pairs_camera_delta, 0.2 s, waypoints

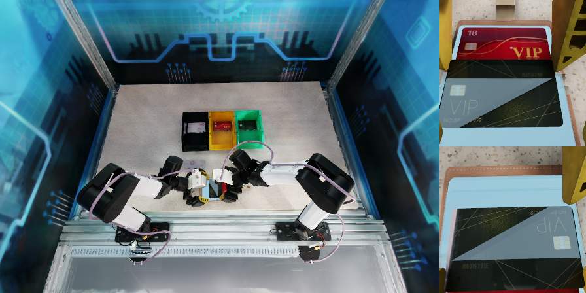R 8 168 968, -65 40 65, -3 -86 51, 84. L -54 176 961, 86 25 44, 2 85 -52, 88. Camera 942, -1 -50 -86

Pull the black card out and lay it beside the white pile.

R: position x=+0 y=+0 z=+0 grip=-5 | L: position x=+1 y=-7 z=-6 rotation rx=-3.0 ry=-4.3 rz=+0.3 grip=+1
